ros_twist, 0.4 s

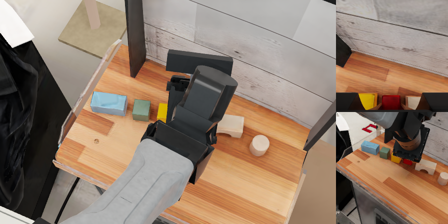R 414 5 31, 65 21 -73, 30 -96 -1, 27. Camera 136 -82 780, 34 16 -93, 42 -91 0

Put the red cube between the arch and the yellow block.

twist: {linear: {x: -0.001, y: 0.000, z: -0.025}, angular: {x: 0.00, y: 0.00, z: -0.01}}
gripper: {position: 0.000}
